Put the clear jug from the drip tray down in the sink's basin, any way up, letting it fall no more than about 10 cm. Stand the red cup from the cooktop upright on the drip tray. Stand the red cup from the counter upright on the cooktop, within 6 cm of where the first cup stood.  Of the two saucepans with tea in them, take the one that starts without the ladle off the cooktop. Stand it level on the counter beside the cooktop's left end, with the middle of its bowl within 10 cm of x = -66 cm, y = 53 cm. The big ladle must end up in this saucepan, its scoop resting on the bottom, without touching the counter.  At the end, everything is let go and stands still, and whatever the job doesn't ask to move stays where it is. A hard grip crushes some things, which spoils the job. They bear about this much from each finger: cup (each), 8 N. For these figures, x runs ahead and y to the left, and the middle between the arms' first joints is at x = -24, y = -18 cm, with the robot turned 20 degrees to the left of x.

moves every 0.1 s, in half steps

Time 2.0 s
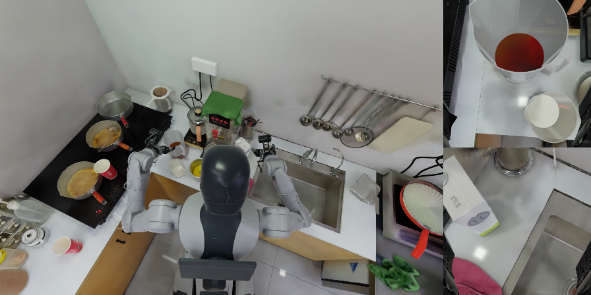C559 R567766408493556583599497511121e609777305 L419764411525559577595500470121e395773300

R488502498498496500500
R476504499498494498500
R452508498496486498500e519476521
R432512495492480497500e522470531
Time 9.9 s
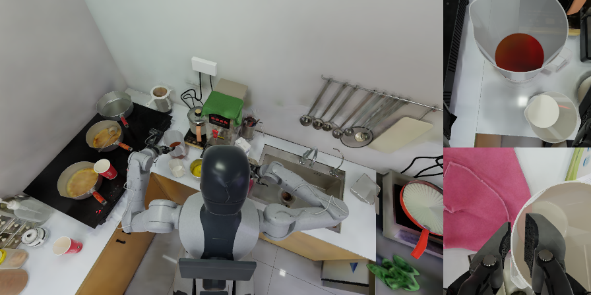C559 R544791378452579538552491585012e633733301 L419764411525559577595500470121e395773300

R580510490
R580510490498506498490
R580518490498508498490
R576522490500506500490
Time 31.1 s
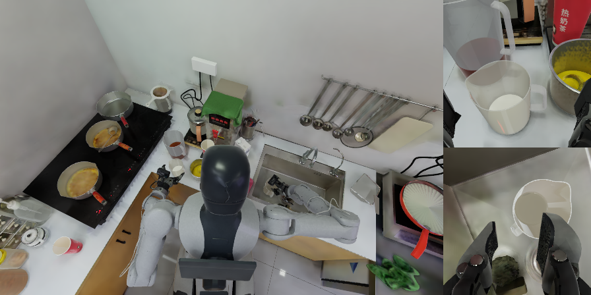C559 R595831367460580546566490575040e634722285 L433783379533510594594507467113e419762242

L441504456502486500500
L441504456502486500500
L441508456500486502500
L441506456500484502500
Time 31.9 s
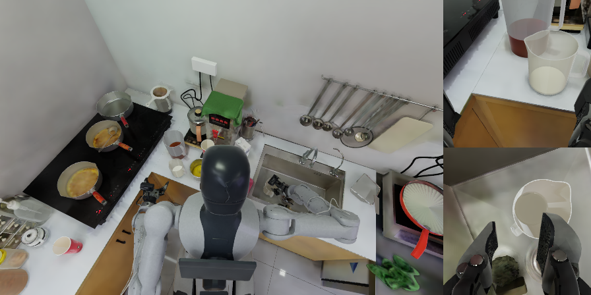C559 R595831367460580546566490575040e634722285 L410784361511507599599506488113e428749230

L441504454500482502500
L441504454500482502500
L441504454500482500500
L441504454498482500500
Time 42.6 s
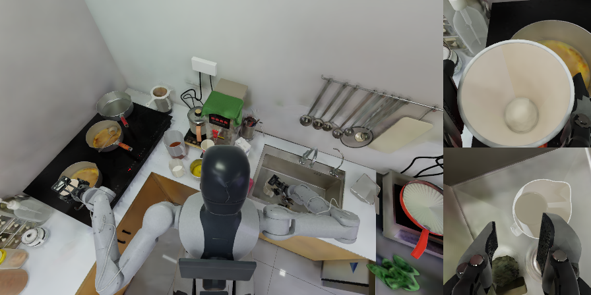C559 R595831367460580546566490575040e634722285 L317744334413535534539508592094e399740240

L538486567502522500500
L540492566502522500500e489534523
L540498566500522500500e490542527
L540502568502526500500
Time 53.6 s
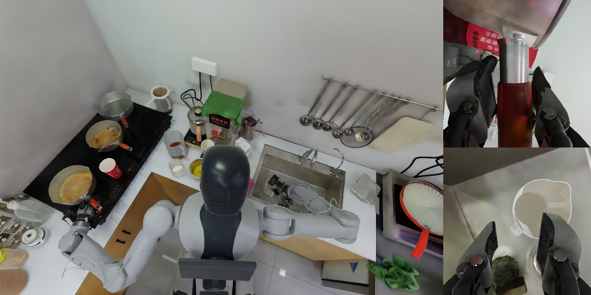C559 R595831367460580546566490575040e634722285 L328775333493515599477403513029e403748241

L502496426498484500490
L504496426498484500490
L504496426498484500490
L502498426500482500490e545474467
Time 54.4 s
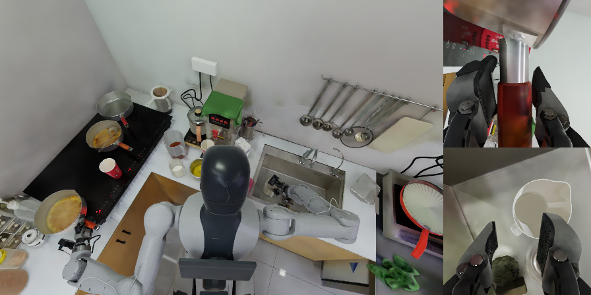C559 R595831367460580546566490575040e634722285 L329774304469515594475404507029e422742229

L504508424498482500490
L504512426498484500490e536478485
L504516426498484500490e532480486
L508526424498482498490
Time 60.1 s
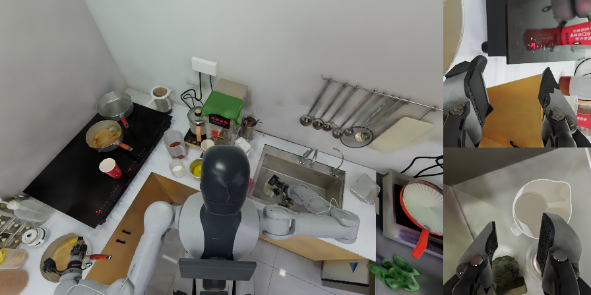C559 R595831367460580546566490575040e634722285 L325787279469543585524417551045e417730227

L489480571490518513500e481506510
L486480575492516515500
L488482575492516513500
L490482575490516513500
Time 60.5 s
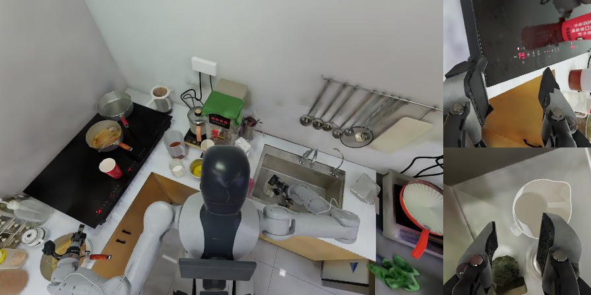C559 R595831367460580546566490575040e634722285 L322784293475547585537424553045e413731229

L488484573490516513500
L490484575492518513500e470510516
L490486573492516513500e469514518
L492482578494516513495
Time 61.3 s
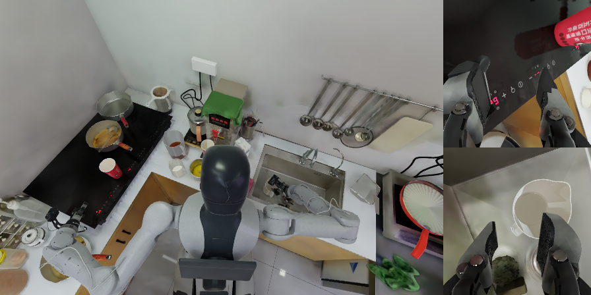C559 R595831367460580546566490575040e634722285 L318779322484554583560439551041e399730237

L494486574492516513500e464514532
L492482576496516512500
L494484578494516511500
L492486574494516513500
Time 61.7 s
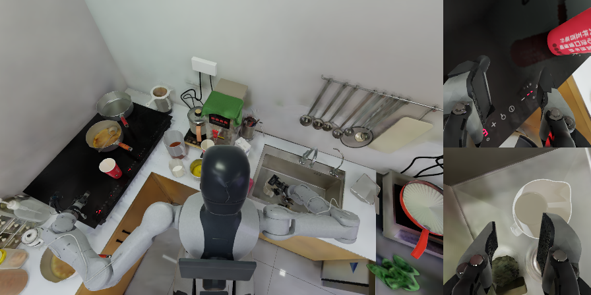C559 R595831367460580546566490575040e634722285 L317777336489557581571447547041e391731244

L492484574494516513500
L492484574494516511500e462508545
L494484574494516511500e464512548
L494482576494514511500
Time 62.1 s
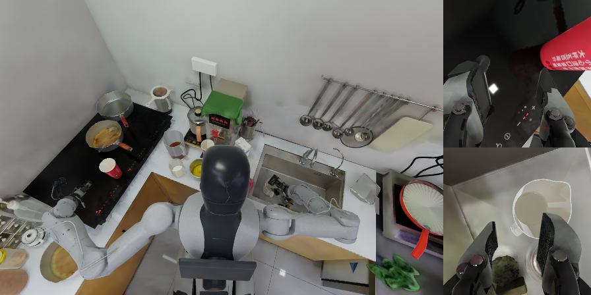C559 R595831367460580546566490575040e634722285 L316775351493561579580456541041e384731253

L496484576494516513500
L496484574494516513500
L497486572494516511500
L498486574493516511500e470500563
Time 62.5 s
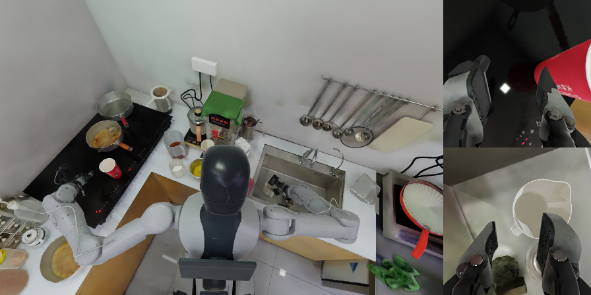C559 R595831367460580546566490575040e634722285 L315773365496564576588466534041e377728264

L500486575493516511500e473502565
L502482577496516512500
L502484575494516511500
L503486573493516511500
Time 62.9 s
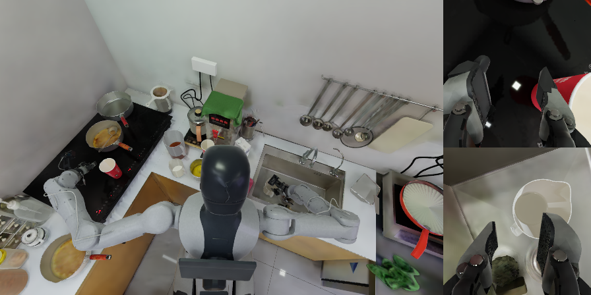C559 R595831367460580546566490575040e634722285 L315770380499568574593474525041e372726276

L505488569494516511500
L506492559495514509500e490490559
L506494549495510507500e493494552
L505490543497508506500
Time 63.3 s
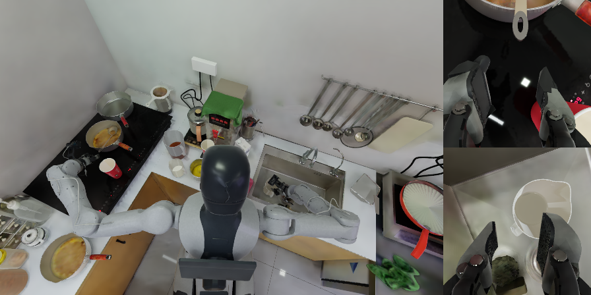C559 R595831367460580546566490575040e634722285 L317769391501571571597481518041e370723288

L504494535498508504500
L501496520
L500502514
L500506514500502502500
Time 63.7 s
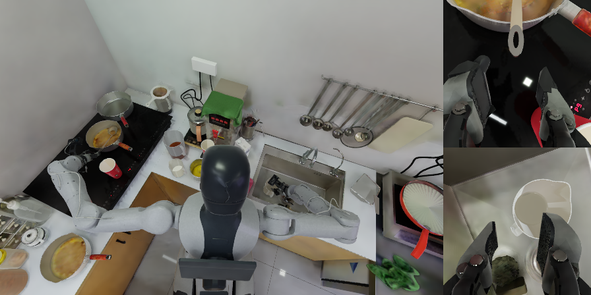C559 R595831367460580546566490575040e634722285 L317769395502571570597483515041e370721292

L502506514
L502506512
L502506512
L502506512
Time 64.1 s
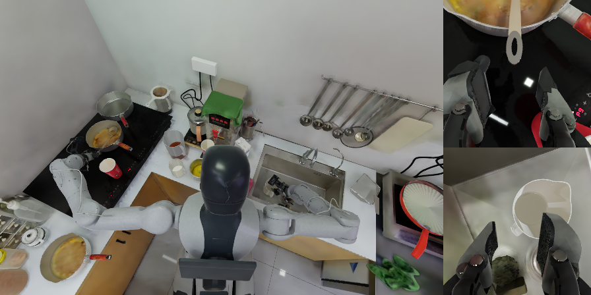C559 R595831367460580546566490575040e634722285 L317770397502571570597483515041e370720295

L501506510
L501504508
L501500504
L501498504
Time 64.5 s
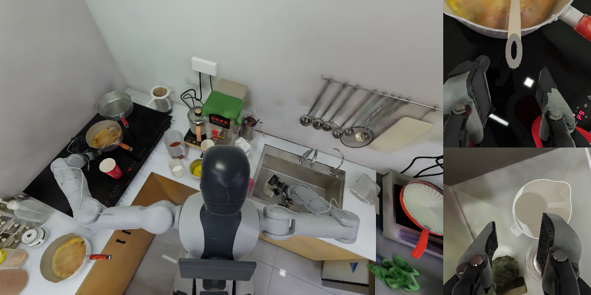C559 R595831367460580546566490575040e634722285 L317771399502571570598483515041e370719297

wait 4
L501518522500502502500
L501538542
L501544538
L499538524
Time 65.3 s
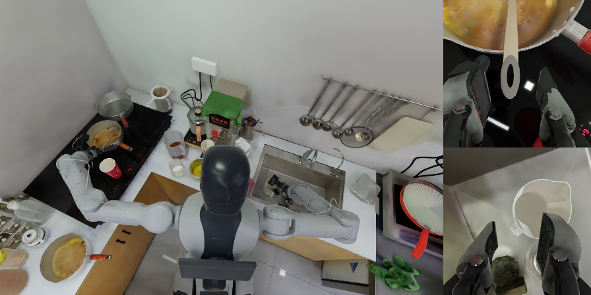C559 R595831367460580546566490575040e634722285 L318776406502571571598484514041e370717305

L497522508498500500460
L500508500498502500460
L498502498500500500473
L500500500500500500486
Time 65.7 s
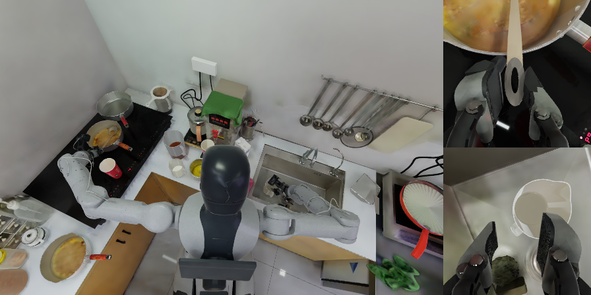C559 R595831367460580546566490575040e634722285 L317778407502571570598484513015e371716307

L500500500500500500486
L500500500500500500486
L499486496
L497472492
L496430487
L496396485
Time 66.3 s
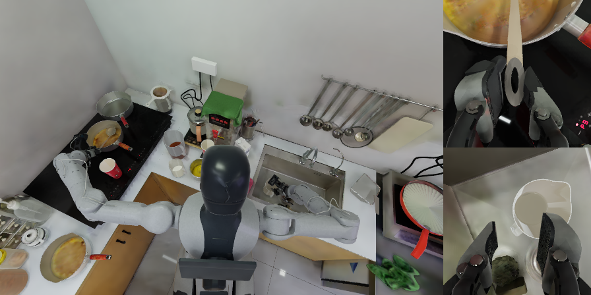C559 R595831367460580546566490575040e634722285 L317771403502573568598484514015e370717304

L498420498506500499490
L501466506506500501490
L502494502
L500496502
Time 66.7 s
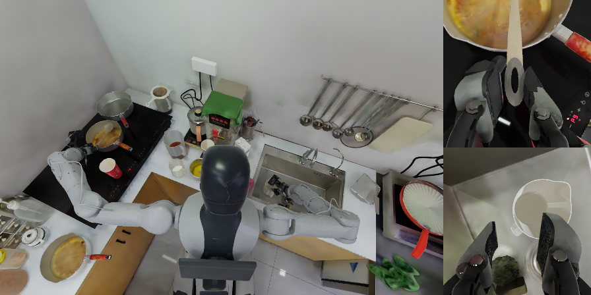C559 R595831367460580546566490575040e634722285 L317764403502572570598485513015e370717302

L500496502
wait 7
L500480498500498500490
L501460494500494500490
L499450492502488498490
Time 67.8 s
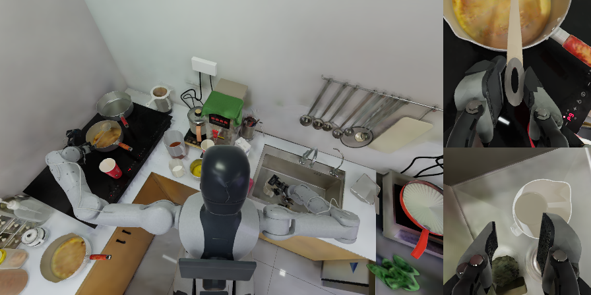C559 R595831367460580546566490575040e634722285 L316759402499572570597485517015e370718299

L499452490502482498490
L498458482502474500490
L503464478502472500490
L506472469502468500490
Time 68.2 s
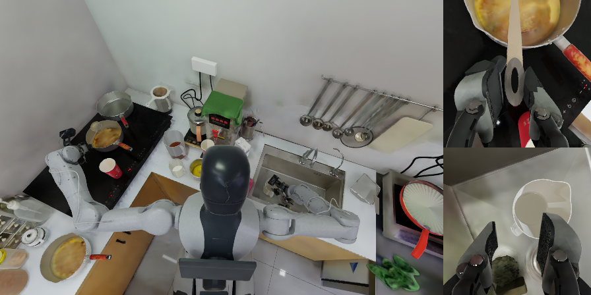C559 R595831367460580546566490575040e634722285 L315751397485572568592484537015e370723291

L505480460502466500490
L509490449502466500490
L507498442502466500490e513562459
L508506437500466500490e517566462
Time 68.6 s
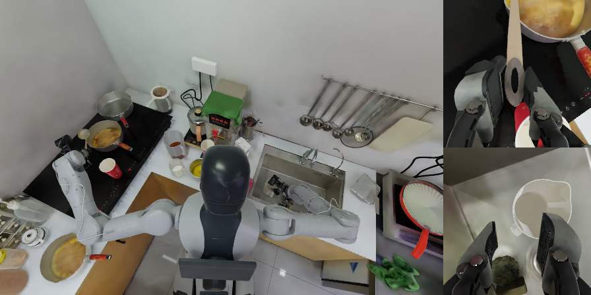C559 R595831367460580546566490575040e634722285 L315750387468572562580485558015e371731283

L512510437502466498490
L509508461502482500490
L505514458500484500490
L502522442500474500490
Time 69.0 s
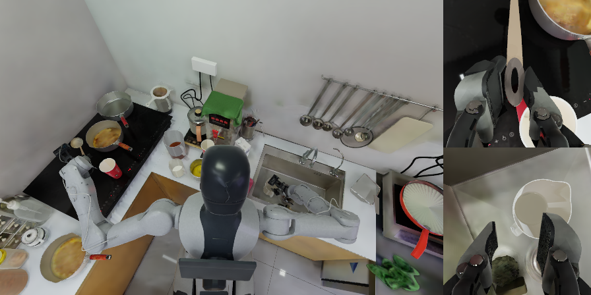C559 R595831367460580546566490575040e634722285 L316752375456571555566484574015e375739275

L503522446498480500490
L507526448498482500490e522532473
L504530440500478500490e526536467
L507536442500480498490
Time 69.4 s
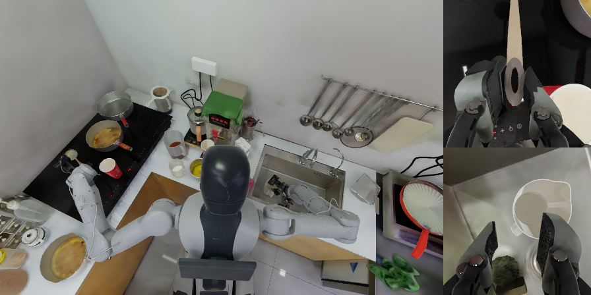C559 R595831367460580546566490575040e634722285 L317758363448571547553484583015e380746268

L505534442498484500490
L504534438498484500490
L504534436500484500490
L505528434500486500490
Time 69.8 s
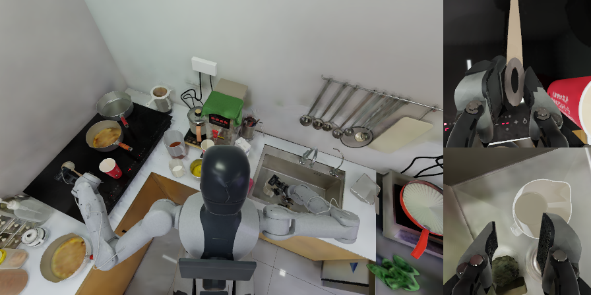C559 R595831367460580546566490575040e634722285 L317763352443571542544484588015e385750261

L503526430500486500490
L503522430500486500490
L503518430498486500490
L501514428498488500490
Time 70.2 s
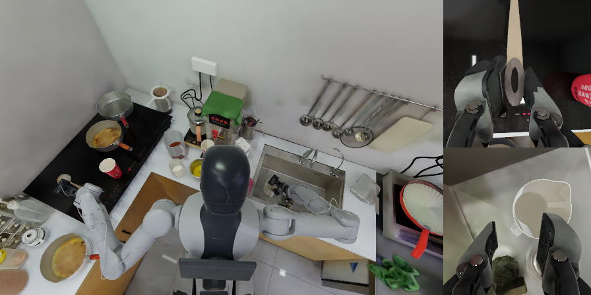C559 R595831367460580546566490575040e634722285 L318768336439571535535484592015e394754252

L503514428500490500490
L503512428500490500490
L503508428500492500490
L501506430498494500490
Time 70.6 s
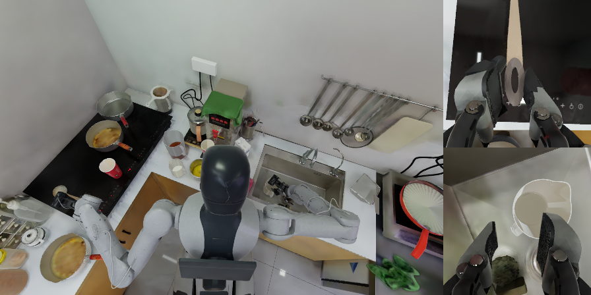C559 R595831367460580546566490575040e634722285 L318770322437571532529484594015e404754245

L501506428498494500490e543488461
L504504426500494500490e542418425
L502506424498494500490
L501510413492496499490
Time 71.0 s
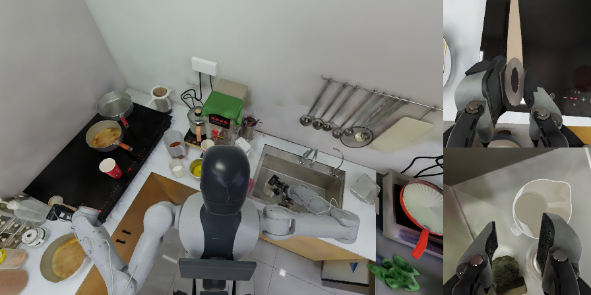C559 R595831367460580546566490575040e634722285 L319771309436570531526482595015e412742233

L503510418494498499490
L501508417
L502508420
L502508420
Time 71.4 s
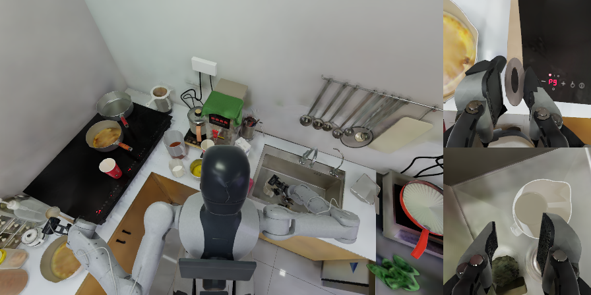C559 R595831367460580546566490575040e634722285 L320772294436571530526483595015e422732226

L502508424498500500490
L502508424498502500490
L502508422500504500490
L502508422
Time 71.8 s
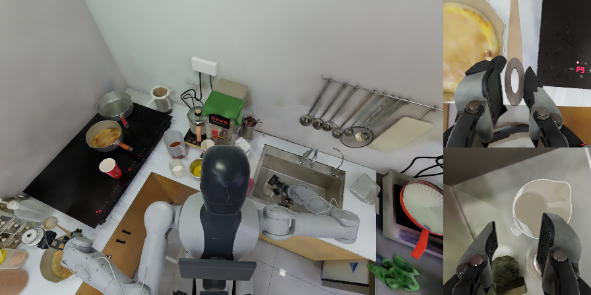C559 R595831367460580546566490575040e634722285 L321774281437571532530484594015e430730224

L504510422498502500490
L506510422498506500490
L504510422500506498490
L506510422500506498490
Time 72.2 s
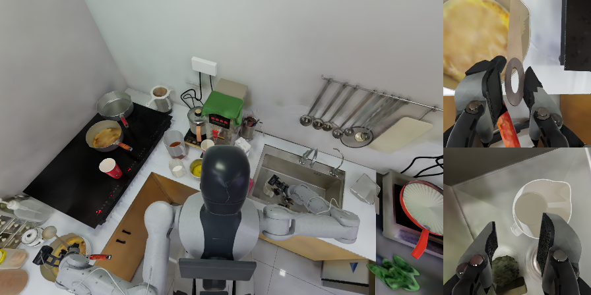C559 R595831367460580546566490575040e634722285 L322776265439571536536483592015e437728223

L508510422498510500490e515474496
L508512422498510500490e510472497
L510520421498514498490
L514524423498518498490
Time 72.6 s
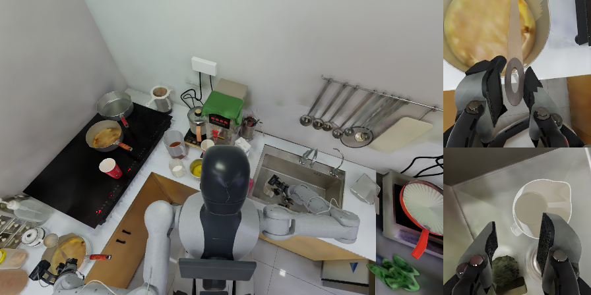C559 R595831367460580546566490575040e634722285 L324778251444571543547484587015e438726223

L512526425498516498490
L511544449500520498490
L510562467500524500490e465508504
L506568485500514498490e471510504
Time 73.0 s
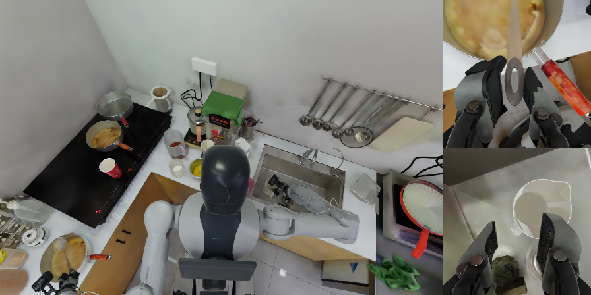C559 R595831367460580546566490575040e634722285 L326787242451570551559484579015e435728223

L503564490
L500552500
L500542502500502500490
L500534502e488498502
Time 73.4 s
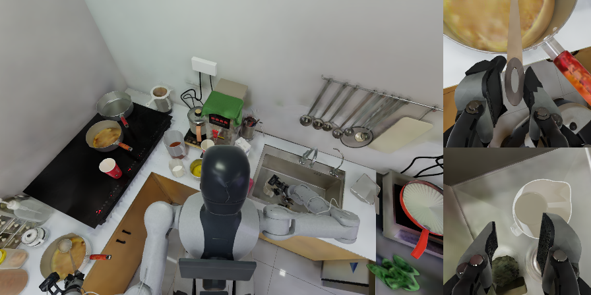C559 R595831367460580546566490575040e634722285 L326797242451571552560484578015e432732224

L500528502e488490500
L504524497
L502518496
L500516500
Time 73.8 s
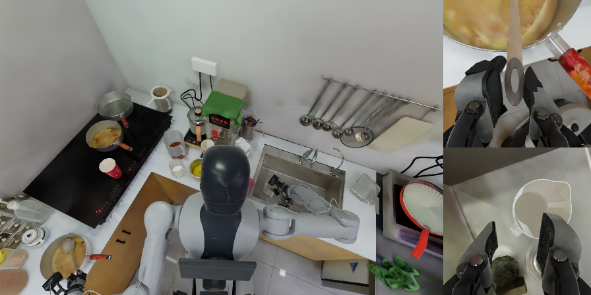C559 R595831367460580546566490575040e634722285 L327801241452571551560484578015e431731224

L500514500
L500514500e490494501
L500512500e490492501
L500514498
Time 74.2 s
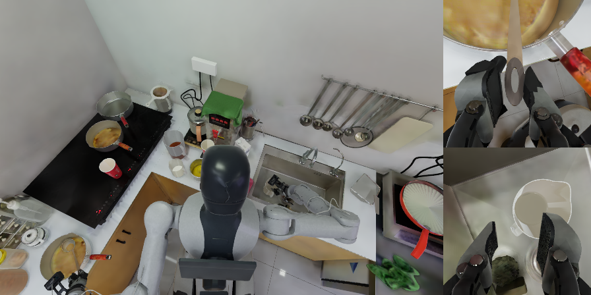C559 R595831367460580546566490575040e634722285 L327803242452571552561484578015e430731224

L500508498500500498522
L502506498500500498522
L502506496498500498518
L500504498
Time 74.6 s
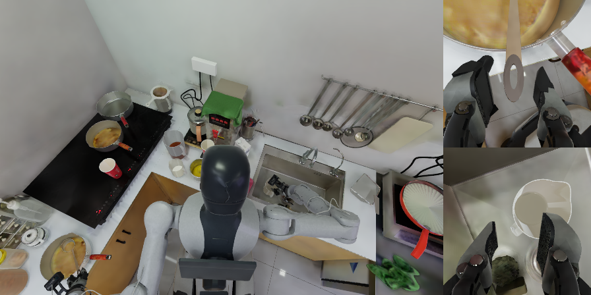C559 R595831367460580546566490575040e634722285 L326803242452571552560484578035e430731224

L500504498
hold
hold
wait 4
L514478486
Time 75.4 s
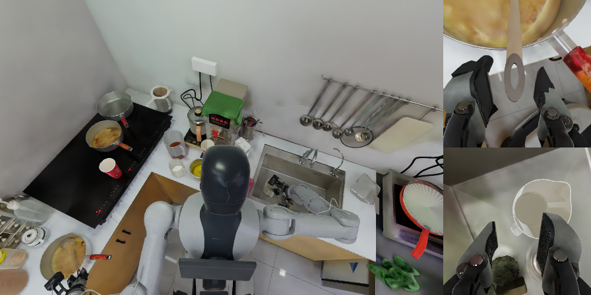C559 R595831367460580546566490575040e634722285 L327803241453571552560484578036e430730224

L528458471
L528436467
L521426475
L514412484
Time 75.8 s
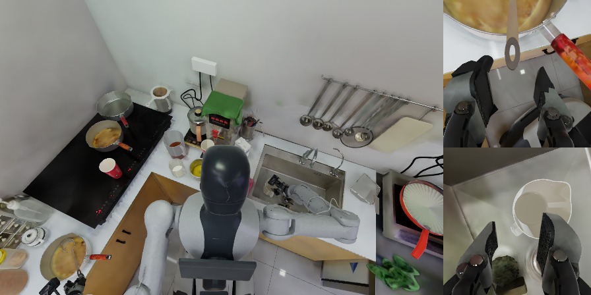C559 R595831367460580546566490575040e634722285 L332791236453571552560483578036e435723223

L510404487
L505438493e516478498
L502478496e510504499
L501498504
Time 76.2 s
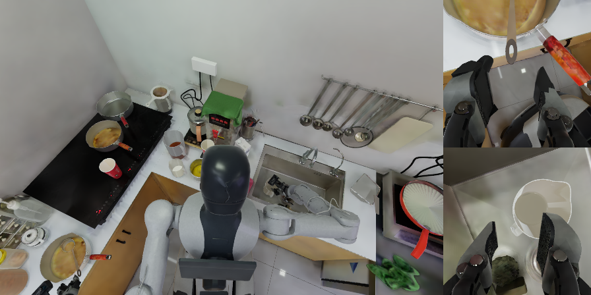C559 R595831367460580546566490575040e634722285 L333781234453572551560484578036e437717222

hold
hold
hold
hold
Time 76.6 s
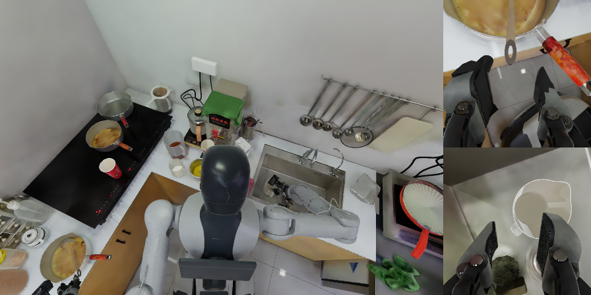C559 R595831367460580546566490575040e634722285 L333781235452571551560484578036e437718222

hold
hold
hold
hold
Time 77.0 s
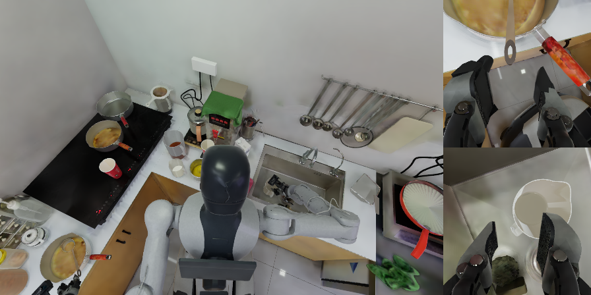C559 R595831367460580546566490575040e634722285 L333781235452571551560484578036e438718222

hold
hold
hold
hold
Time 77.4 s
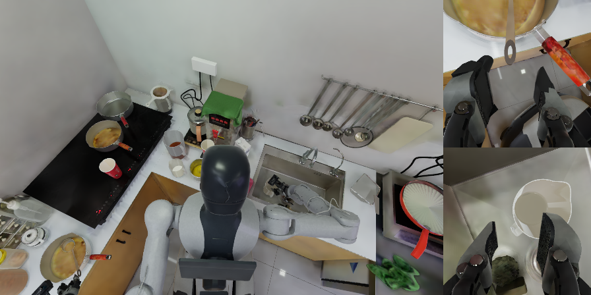C559 R595831367460580546566490575040e634722285 L333781235452571551560484578036e438718222

done
